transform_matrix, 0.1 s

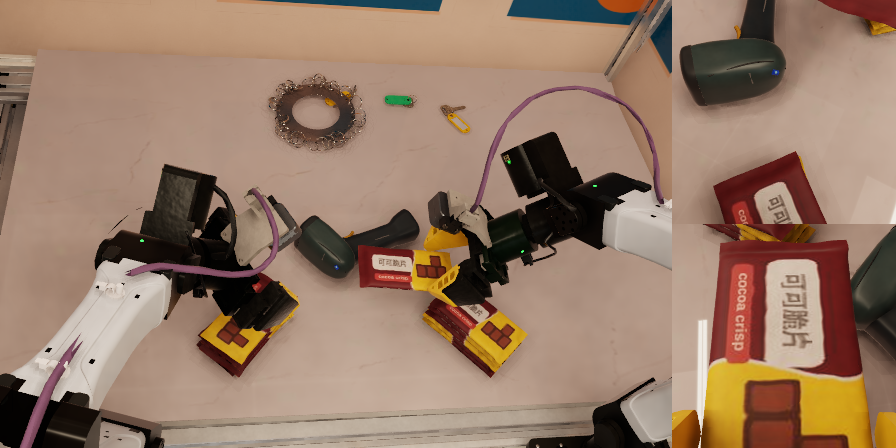R 231 -85 138, 4 73 -69, 99 -12 -7, 66. L 227 134 142, 32 -70 -64, -89 -45 4, 92. Camera -239 205 887, 58 -18 -80, -10 -98 14
right matrix: 0.136 0.990 0.039 0.231 0.676 -0.122 0.727 -0.085 0.724 -0.073 -0.686 0.138; gripper: 0.066
left matrix: 0.310 -0.894 0.323 0.227 -0.559 -0.446 -0.699 0.134 0.769 0.036 -0.638 0.142; gripper: 0.092

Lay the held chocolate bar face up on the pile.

right matrix: 0.220 0.956 0.192 0.217 0.665 -0.291 0.688 -0.100 0.714 -0.024 -0.700 0.133; gripper: 0.025
left matrix: 0.431 -0.776 0.460 0.208 -0.504 -0.630 -0.591 0.165 0.748 0.023 -0.663 0.117; gripper: 0.093
